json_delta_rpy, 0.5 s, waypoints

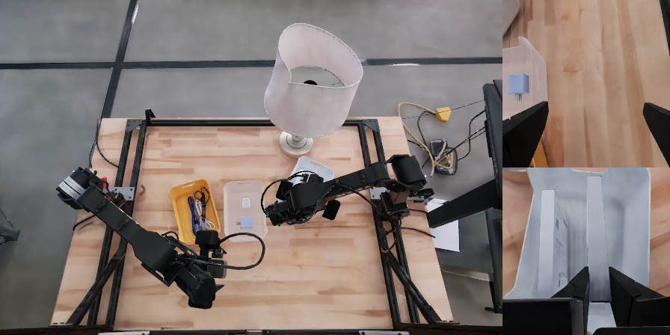R 28 -176 101, 48 -19 -86, -40 -92 -1, 12. L -204 90 169, 7 -52 -85, -99 6 -12, 79. Camera -313 4 1036, 43 0 -90, 0 -100 0

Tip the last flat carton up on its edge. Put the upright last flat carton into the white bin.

{"right": {"position": {"x": 0.2, "y": 1.7, "z": -16.7}, "rotation": {"roll": 0.5, "pitch": 0.2, "yaw": -0.2}, "grip": 0.34}, "left": {"grip": 1.00}}
